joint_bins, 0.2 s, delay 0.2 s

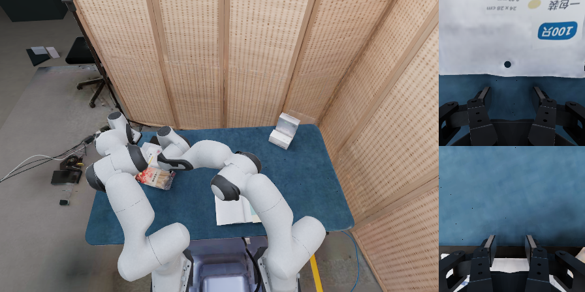R joints 40 56 6 -72 -11 129 114, 550 268 28, 6 -2 -100, -95 32 -6, 36. L joints 30 50 -7 -85 8 135 85, 650 546 16, 0 0 -100, -94 33 0, 50. Camera -169 29 1227, 57 -2 -82, -3 -100 0

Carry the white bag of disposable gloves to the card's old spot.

128 131 128 137 129 122 126 108 127 128 128 130 128 126 126 150
